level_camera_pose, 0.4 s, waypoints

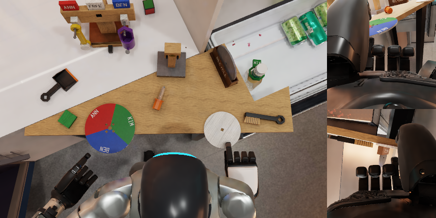R 203 866 26, -45 50 74, -14 -86 50, 33, tips -65 75 187, -70 127 191, -56 85 122, -74 95 116, -93 101 109. L -245 851 -2, 45 -25 86, 3 -95 -30, 36, tips -25 -67 197, -26 -124 202, -29 -83 134, -49 -87 131, -70 -93 128. Camera 878, 0 98 18, 100 0 0
R551717256455550574486414550033t500500500i500500500m500500500r500500500l500500500 L439713250545475586503405470036t500500500i500500500m500500500r500500500l500500500

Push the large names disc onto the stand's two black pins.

R551717256455550574486414550031 L446718248533478592496403478034
